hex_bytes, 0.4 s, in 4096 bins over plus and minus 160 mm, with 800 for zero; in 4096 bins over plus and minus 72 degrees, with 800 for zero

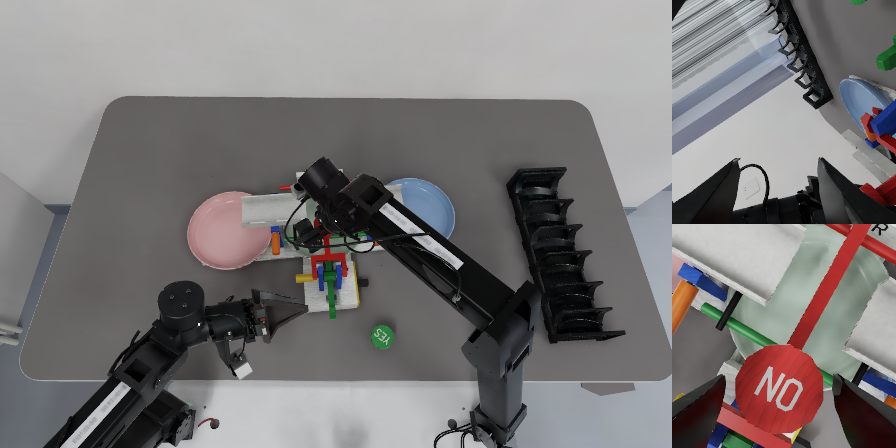R -8 726 337, -20 94 28, 82 1 57, 64. L -55 666 165, 93 24 26, -34 83 44, 44. Camera 896, 1 90 43, 100 -1 0

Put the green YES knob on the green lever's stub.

6AE80A6118247F07723F27269C85C77146E949E7BF
